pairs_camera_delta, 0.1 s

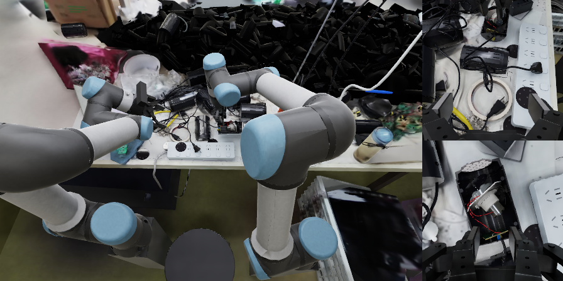R 49 -94 1092, 14 61 78, -27 78 -56, 33. L -190 -93 1014, 67 27 69, 17 85 -50, 82. Camera 987, 2 -50 -87

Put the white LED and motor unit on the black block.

R: position x=+22 y=+3 z=-4 rotation rx=-1.3 ry=-7.7 rz=-13.9 | L: position x=+0 y=+0 z=+0 grip=+1
